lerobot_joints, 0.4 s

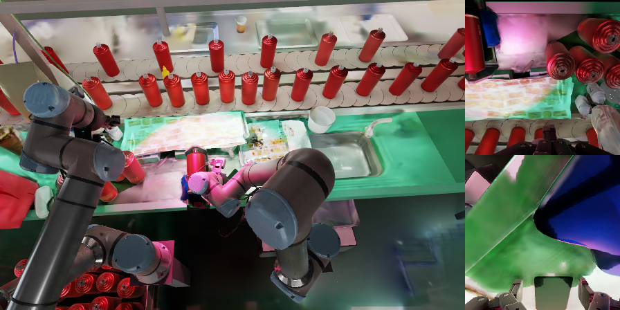R joints 133 -72 131 -152 -123 86, 331 -20 13, 41 -38 -83, 69 73 0, 67. L joints 71 -127 112 -102 -80 -15, 372 373 410, 47 1 -88, 0 100 2, 0. Camera -171 -8 1072, 52 -2 -86, -6 -100 -1
{"right_j1.pos": 132.9, "right_j2.pos": -72.0, "right_j3.pos": 131.4, "right_j4.pos": -152.2, "right_j5.pos": -123.4, "right_j6.pos": 86.2, "right_grip.pos": 77, "left_j1.pos": 71.4, "left_j2.pos": -126.6, "left_j3.pos": 112.4, "left_j4.pos": -102.0, "left_j5.pos": -80.4, "left_j6.pos": -15.3, "left_grip.pos": 0}

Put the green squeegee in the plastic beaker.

{"right_j1.pos": 132.7, "right_j2.pos": -71.8, "right_j3.pos": 131.6, "right_j4.pos": -152.7, "right_j5.pos": -123.4, "right_j6.pos": 86.1, "right_grip.pos": 31, "left_j1.pos": 71.4, "left_j2.pos": -126.6, "left_j3.pos": 112.4, "left_j4.pos": -102.0, "left_j5.pos": -80.4, "left_j6.pos": -15.3, "left_grip.pos": 0}
